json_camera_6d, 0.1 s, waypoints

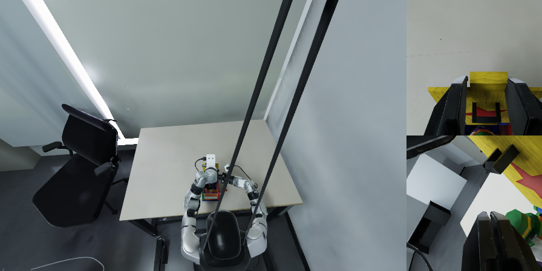R 53 244 982, -95 -17 27, 26 11 96, 0. L 45 164 978, 1 -24 97, 100 -1 -1, 28. Camera 1094, -2 -65 -76
{"right": {"position": [0.053, 0.244, 0.982], "rotation": [0.191, -0.980, 0.056, 0.258, 0.105, 0.960], "gripper": 0.000}, "left": {"position": [0.045, 0.164, 0.978], "rotation": [-0.009, -0.971, -0.240, 1.000, -0.006, -0.011], "gripper": 0.028}}

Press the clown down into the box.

{"right": {"position": [0.056, 0.246, 0.984], "rotation": [0.189, -0.980, 0.063, 0.268, 0.113, 0.957], "gripper": 0.000}, "left": {"position": [0.045, 0.165, 0.979], "rotation": [-0.009, -0.971, -0.239, 1.000, -0.006, -0.013], "gripper": 0.020}}
